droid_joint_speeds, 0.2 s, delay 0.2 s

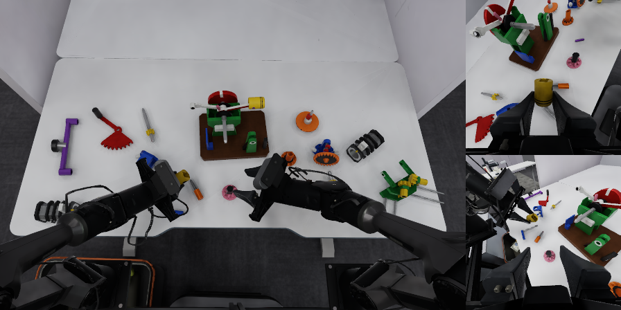R joints 36 83 -28 -70 -28 54, 221 -33 146, 31 77 -56, 88 -45 -13, 55. L joints -27 78 -19 46 -9 -15, 240 142 96, 53 -42 -74, -80 -52 -28, 32. Camera -1 3 849, 39 -1 -92, 1 -100 2

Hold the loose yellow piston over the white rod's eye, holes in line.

[0.00, 0.00, 0.00, 0.00, 0.00, 0.00, 0.44, -0.07, 0.30, -0.18, 0.27, -0.44, 0.26, 1.00]
